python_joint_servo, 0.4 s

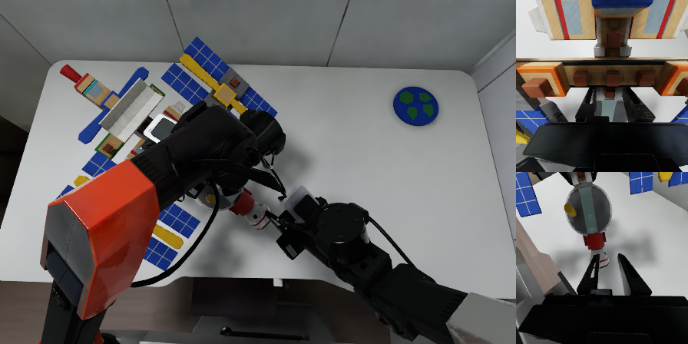R joints 43 105 -37 -39 3 -4, 291 -4 152, 52 64 -57, 78 -63 1, 30. L joints -40 131 -117 78 38 -103, 360 165 168, 31 50 -81, 87 -48 3, 38. Camera 178 23 690, 32 2 -95, 8 -100 0
right.servo_j([0.758, 1.832, -0.643, -0.682, 0.044, -0.071])
right.gripper.move(0.030)
left.servo_j([-0.698, 2.281, -2.040, 1.360, 0.664, -1.790])
left.gripper.move(0.038)

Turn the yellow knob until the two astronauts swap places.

left.servo_j([-0.645, 2.346, -2.061, 1.261, 0.395, -1.771])
left.gripper.move(0.001)
